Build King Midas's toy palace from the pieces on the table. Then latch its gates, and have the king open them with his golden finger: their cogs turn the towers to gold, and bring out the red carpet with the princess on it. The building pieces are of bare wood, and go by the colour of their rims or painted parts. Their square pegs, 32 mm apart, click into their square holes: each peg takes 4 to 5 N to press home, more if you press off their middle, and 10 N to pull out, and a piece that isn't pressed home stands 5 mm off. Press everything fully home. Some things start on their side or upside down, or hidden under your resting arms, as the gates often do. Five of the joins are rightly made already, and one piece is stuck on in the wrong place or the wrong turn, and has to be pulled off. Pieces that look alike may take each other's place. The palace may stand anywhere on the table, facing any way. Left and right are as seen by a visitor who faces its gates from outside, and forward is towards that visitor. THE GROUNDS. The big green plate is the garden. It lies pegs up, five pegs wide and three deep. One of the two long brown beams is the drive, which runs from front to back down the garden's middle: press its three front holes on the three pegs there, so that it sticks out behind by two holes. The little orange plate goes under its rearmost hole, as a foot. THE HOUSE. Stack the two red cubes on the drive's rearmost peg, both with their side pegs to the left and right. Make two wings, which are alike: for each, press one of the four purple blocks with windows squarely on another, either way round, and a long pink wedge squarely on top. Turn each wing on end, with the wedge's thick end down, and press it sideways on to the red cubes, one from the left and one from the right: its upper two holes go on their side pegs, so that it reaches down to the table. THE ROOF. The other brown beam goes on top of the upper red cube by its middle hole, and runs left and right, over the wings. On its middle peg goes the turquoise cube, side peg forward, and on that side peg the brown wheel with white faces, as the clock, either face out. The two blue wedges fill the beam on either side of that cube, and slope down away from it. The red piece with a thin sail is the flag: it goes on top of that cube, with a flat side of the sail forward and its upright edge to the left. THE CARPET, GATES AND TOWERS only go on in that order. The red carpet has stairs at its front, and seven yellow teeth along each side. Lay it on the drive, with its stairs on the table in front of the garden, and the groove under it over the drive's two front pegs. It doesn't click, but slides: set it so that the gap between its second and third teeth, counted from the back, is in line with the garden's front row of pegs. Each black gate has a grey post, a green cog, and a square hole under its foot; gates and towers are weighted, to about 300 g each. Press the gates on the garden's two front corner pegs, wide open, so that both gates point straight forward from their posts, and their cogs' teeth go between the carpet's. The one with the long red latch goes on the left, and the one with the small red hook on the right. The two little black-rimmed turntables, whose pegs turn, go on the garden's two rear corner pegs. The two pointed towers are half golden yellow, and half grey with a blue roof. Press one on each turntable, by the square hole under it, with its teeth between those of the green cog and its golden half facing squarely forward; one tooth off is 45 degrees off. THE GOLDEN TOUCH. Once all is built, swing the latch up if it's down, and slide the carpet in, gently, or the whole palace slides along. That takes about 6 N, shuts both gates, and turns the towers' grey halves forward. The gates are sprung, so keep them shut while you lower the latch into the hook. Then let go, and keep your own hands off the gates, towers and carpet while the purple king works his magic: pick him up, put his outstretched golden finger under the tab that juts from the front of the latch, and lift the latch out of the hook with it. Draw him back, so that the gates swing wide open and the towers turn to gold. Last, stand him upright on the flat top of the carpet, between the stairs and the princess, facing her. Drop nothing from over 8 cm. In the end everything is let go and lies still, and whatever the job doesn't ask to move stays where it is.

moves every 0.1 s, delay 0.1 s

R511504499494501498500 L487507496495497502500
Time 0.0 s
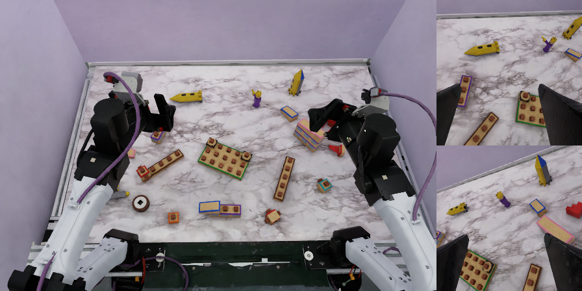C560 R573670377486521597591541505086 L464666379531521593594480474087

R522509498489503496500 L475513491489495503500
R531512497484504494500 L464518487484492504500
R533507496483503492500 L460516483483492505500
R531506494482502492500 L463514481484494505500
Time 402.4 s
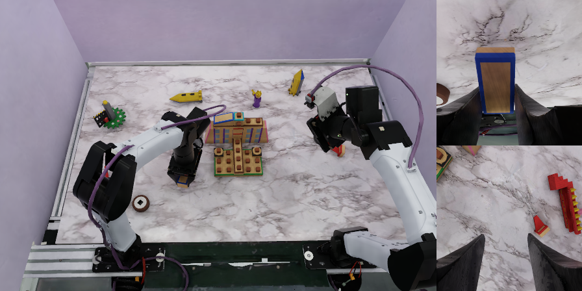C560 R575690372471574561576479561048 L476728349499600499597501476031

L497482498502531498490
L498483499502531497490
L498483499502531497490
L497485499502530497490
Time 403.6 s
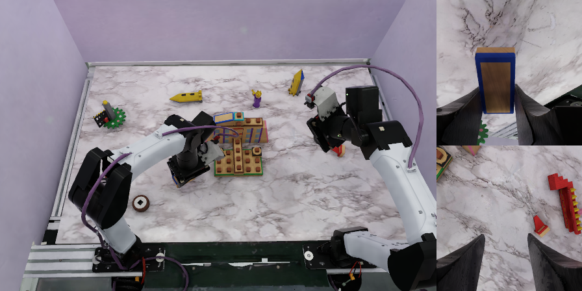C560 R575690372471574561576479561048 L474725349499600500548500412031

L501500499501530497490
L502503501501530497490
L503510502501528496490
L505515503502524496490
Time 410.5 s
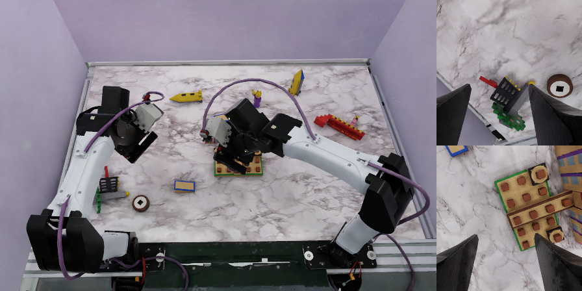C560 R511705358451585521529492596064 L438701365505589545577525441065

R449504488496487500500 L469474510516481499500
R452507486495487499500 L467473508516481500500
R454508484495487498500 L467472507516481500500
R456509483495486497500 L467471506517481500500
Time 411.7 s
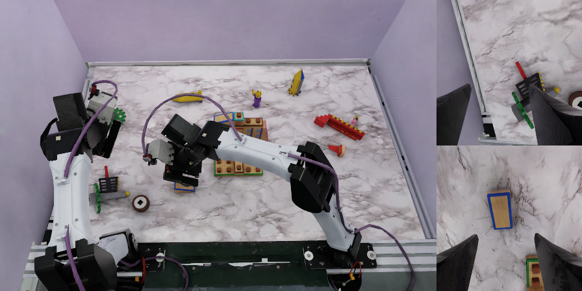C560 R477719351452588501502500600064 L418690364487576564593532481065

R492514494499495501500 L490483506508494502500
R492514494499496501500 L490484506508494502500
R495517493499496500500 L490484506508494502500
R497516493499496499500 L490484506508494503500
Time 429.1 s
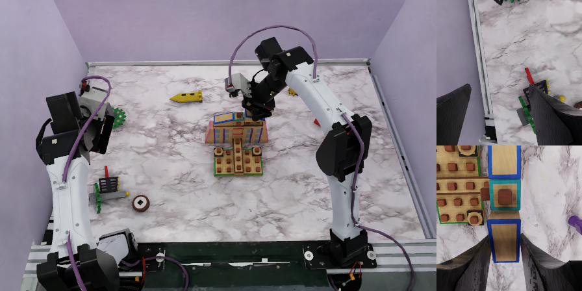C560 R529703395450587499498499600031 L415686366482570569593534490065

R502501501
R500501501
R498501501
R498501501
R498501501
R500501502
R500501502
R500501503
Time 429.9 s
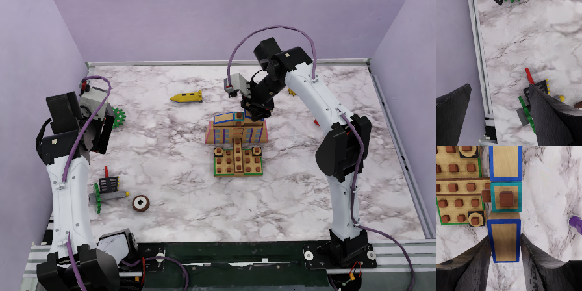C560 R528703395450587499498500600031 L415686366482570569593534490065

R500501503
R500501503
R500501503
R500501503
R500501503
R500501502
R499500502
R499500502
R499500502
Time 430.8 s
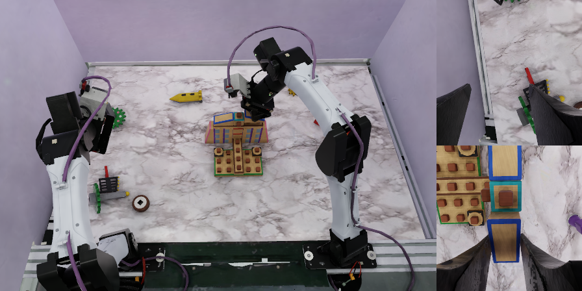C560 R528703395451587500498499600031 L415686366482570569593534490065

hold
R500502501
R500502501
R500502501
R500502501
R500502501
R500502501
R500502501
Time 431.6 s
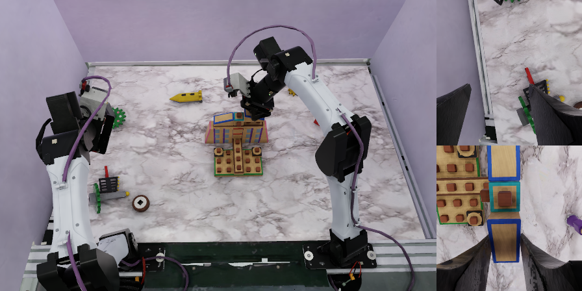C560 R528702395451587500498498600031 L415686366482570569593534490065

R500503500
R500503500
R500504500
R500504500
R500504500
R500504500
R500504500
R500504500
R500504500
R500505500
R501506500499500499490
R501506500
R501506500
R501506500
R501506500
R501506500
R501506500
R500505500
R500505500
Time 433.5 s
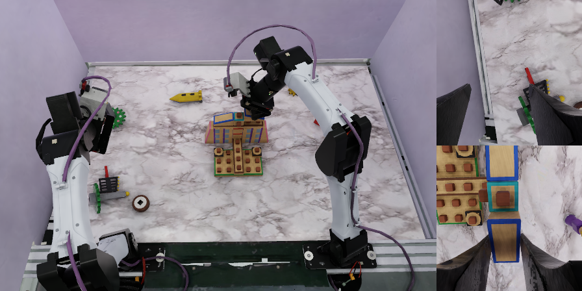C560 R528702396451587501498498600031 L415686366482570569593534490065

R501504499
R500502499
hold
hold
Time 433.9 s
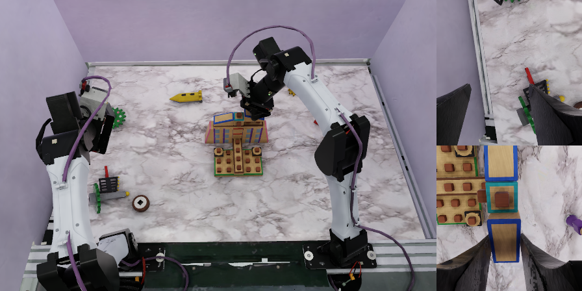C560 R528703396451587500498498600031 L415686366482570569593534490065

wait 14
R500500499
hold
hold
hold
hold
hold
hold
hold
hold
hold
hold
hold
R500500500
R500502501499500500490
R500503500
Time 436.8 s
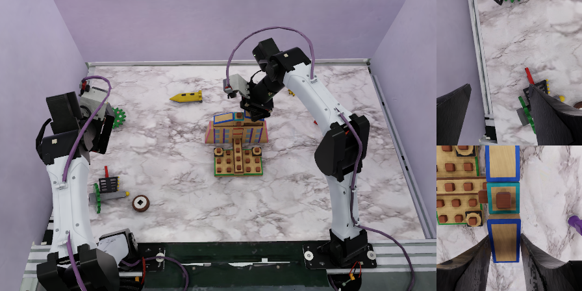C560 R528704395452588500498499600031 L415686366482570569593534490065

R500504501
R500506501498500499490
R500508501
R500510501
R500511501497500499490
R500510501
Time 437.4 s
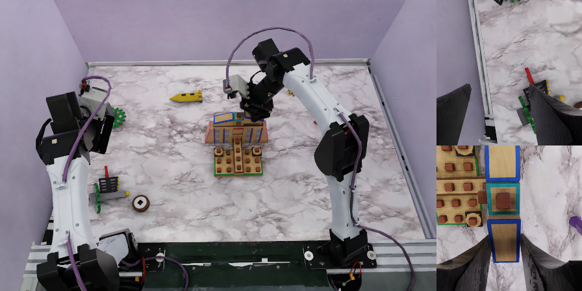C560 R528704396452588500498499600031 L415686366482570569593534490065

R500510501
R500508501
R500506501
R500505501
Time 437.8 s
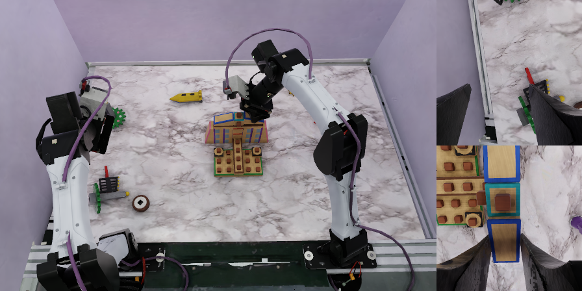C560 R528706396452588499498501600031 L415686366482570569593534490065

R500505501
R500505501
R500504501
R500503501
R500503501
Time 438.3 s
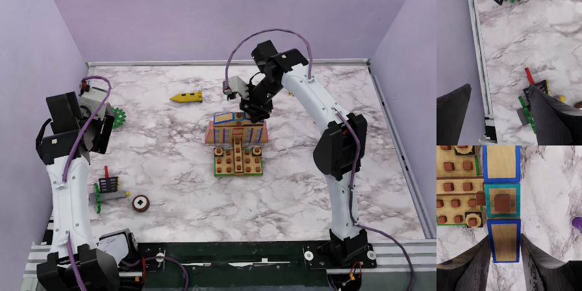C560 R528706396453588498498501600031 L415686366482570569593534490065

R500503501
R500503501
R500503501
R500503501
R500503501
R500502501
R500502500
R500502500
R500502500
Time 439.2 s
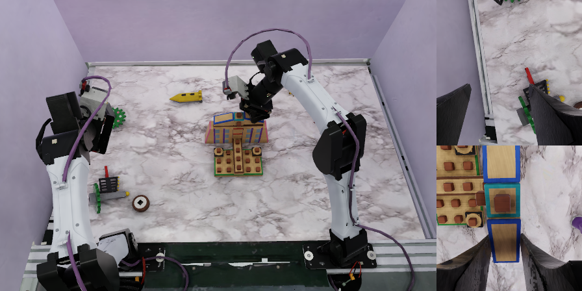C560 R528706396453588498498501600031 L415686366482570569593534490065

R500502500
R500502500
R500502500
R500502500
R500502500
R500502500
R500504500
R500507500501499500490
R503516497498499498490
R507525494496500495490
R511532491493500492490
R515538488490500490490
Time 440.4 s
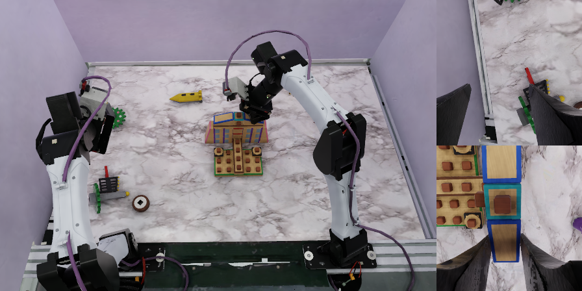C560 R528708396453588498498501600031 L415686366482570569593534490065

R518545486488500487490
R520553483485501485490
R520552483486501485490
R519552484486501486490
R519551484486500486490
R519551484486500486490
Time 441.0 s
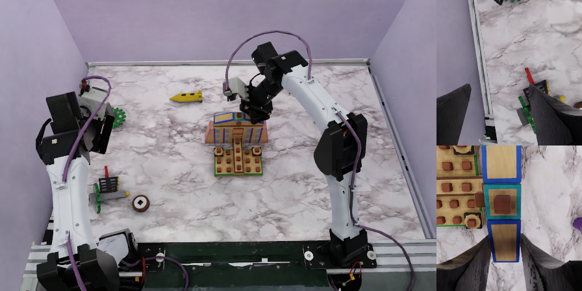C560 R528708396452588498498501600031 L415686366482570569593534490065

R514539488490500490490
R509527492493500493490
R505516496496500496490
R501505500500500499490
R500499500
